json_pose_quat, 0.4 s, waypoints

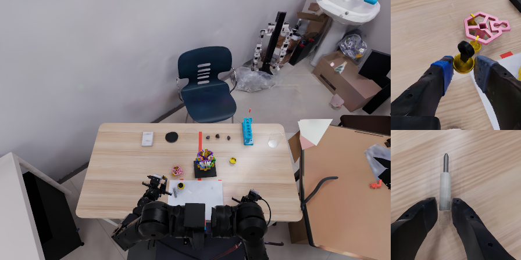R 197 -257 31, 67 -35 -65, -46 -89 0, 9. L 284 202 73, 83 -31 -47, -35 -94 1, 19. Camera -139 9 1249, 53 2 -85, 1 -100 -2
{"right": {"position": [0.197, -0.257, 0.031], "rotation": [0.099, 0.882, -0.217, 0.407], "gripper": 0.009}, "left": {"position": [0.284, 0.202, 0.073], "rotation": [0.094, 0.843, -0.150, 0.507], "gripper": 0.019}}

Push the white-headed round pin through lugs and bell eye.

{"right": {"position": [0.223, -0.231, 0.080], "rotation": [0.076, 0.876, -0.019, 0.476], "gripper": 0.000}, "left": {"position": [0.283, 0.056, 0.129], "rotation": [0.148, 0.826, -0.250, 0.483], "gripper": 0.000}}
